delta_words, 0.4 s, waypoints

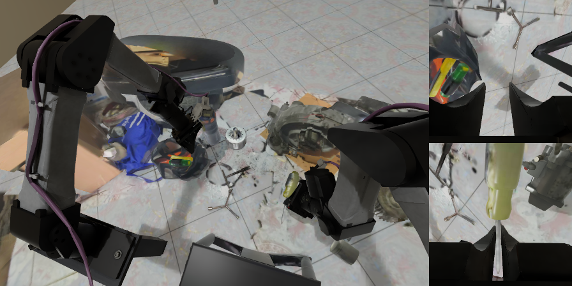R 147 691 141, -21 85 48, 82 42 -39, 7. L -173 592 322, 43 87 -25, 41 -44 -80, 32. Camera 821, -13 86 49, 99 15 0

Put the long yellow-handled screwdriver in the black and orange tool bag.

R left 64 up 37 away 13 tipaway 2 tipleft 10 close 7 L right 26 up 7 near 16 tipnear 8 ccw 8 tipright 1 open 32
